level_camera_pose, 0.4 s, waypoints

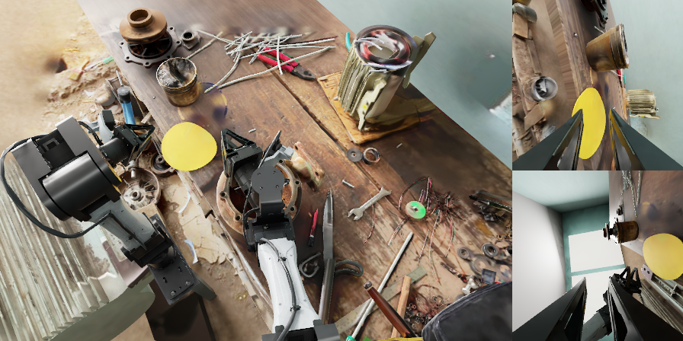R -63 600 373, -49 2 87, -12 99 -9, 31. L -289 736 475, 53 40 75, 48 -87 12, 38. Camera 803, 0 90 44, 100 0 0
R484650343451502587488599491031 L428684369553540575548413512038

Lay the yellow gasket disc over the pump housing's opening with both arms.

R485650343451503587488599490032 L423693360551514585513401509037
